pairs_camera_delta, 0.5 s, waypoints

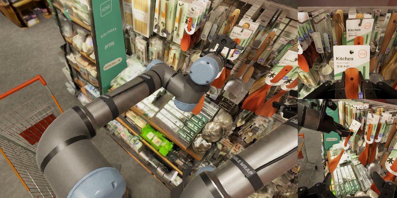R 442 -4 566, -44 -32 84, 86 -42 29, 88. L 307 -181 736, 49 -33 81, 82 48 -30, 30. Camera 1884, 1 -55 -84

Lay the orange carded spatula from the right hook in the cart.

R: position x=+0 y=+0 z=+0 | L: position x=-161 y=-82 z=+163 rotation rx=-6.2 ry=-16.2 rz=-6.9 grip=-30
